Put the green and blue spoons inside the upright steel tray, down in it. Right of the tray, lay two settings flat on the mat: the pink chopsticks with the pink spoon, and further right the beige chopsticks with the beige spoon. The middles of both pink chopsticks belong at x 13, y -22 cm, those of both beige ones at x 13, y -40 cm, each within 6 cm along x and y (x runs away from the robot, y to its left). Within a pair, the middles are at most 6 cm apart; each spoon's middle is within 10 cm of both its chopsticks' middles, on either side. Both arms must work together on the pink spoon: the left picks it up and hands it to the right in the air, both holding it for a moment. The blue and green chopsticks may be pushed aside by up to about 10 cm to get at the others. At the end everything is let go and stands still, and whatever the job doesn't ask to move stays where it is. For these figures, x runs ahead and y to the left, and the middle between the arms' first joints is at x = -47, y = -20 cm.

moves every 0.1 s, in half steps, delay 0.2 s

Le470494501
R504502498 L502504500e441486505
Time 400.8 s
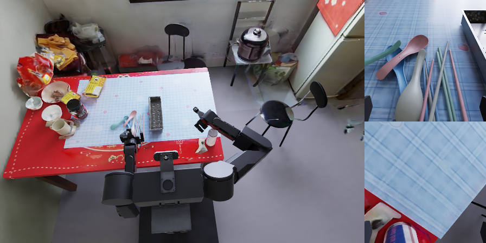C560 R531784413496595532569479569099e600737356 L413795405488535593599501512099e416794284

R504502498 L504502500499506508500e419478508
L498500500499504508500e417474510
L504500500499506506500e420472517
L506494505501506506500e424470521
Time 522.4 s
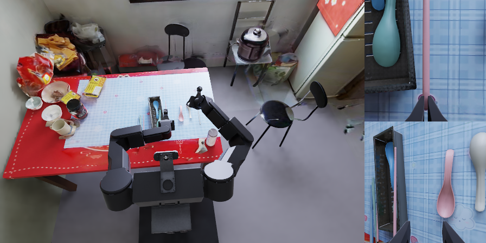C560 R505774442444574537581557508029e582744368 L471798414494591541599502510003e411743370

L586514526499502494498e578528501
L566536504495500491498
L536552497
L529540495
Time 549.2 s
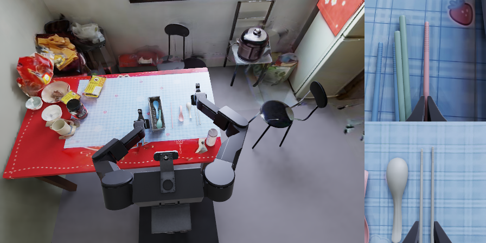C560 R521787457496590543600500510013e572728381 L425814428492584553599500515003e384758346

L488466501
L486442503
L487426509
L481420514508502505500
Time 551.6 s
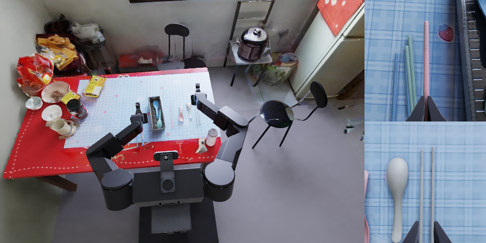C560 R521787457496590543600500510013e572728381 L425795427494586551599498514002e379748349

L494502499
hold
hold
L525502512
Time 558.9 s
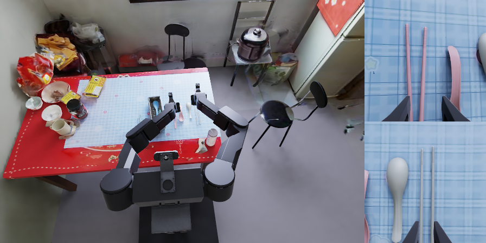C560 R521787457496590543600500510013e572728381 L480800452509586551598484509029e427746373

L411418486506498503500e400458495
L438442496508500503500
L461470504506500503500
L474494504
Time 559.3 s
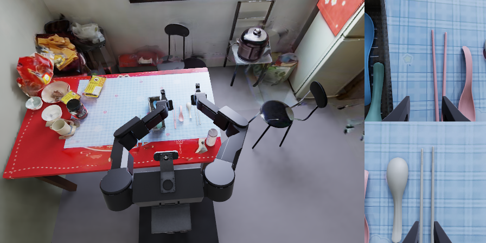C560 R521787457496590543600500510013e572728381 L469787449509585552598484509029e413742372

L474498504
L472498503
L474498504
L474500504
L478502502
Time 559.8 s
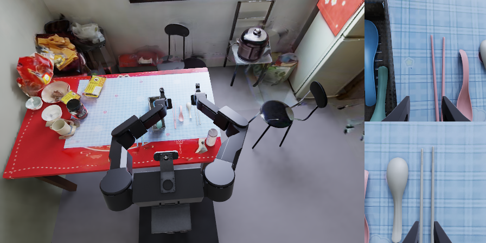C560 R521787457496590543600500510013e572728381 L468784449510584553598484508029e411740372

L488500501
L496498500
hold
hold
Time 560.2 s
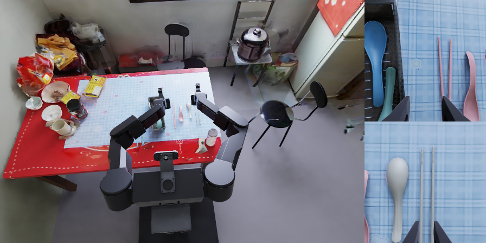C560 R521787457496590543600500510013e572728381 L465784449508584553598485509029e409739372

hold
hold
hold
hold
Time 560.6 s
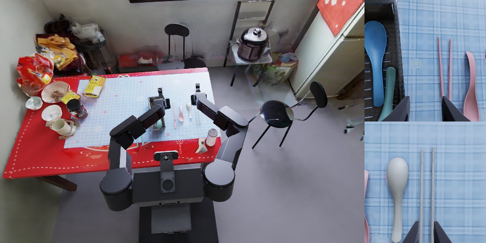C560 R521787457496590543600500510013e572728381 L465784449508584553598485509029e409739372

hold
hold
hold
hold
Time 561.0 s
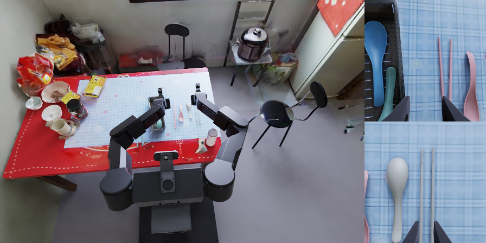C560 R521787457496590543600500510013e572728381 L465784449508584553598485509029e409739372

hold
hold
hold
hold
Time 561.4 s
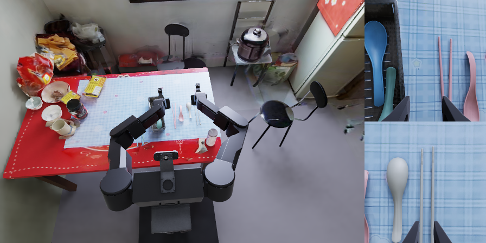C560 R521787457496590543600500510013e572728381 L465784449508584553598485509029e409739372

hold
hold
hold
hold
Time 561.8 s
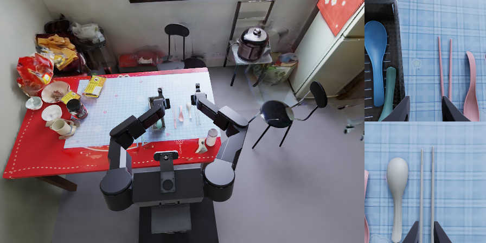C560 R521787457496590543600500510013e572728381 L465784449508584553598485509029e409739372

done
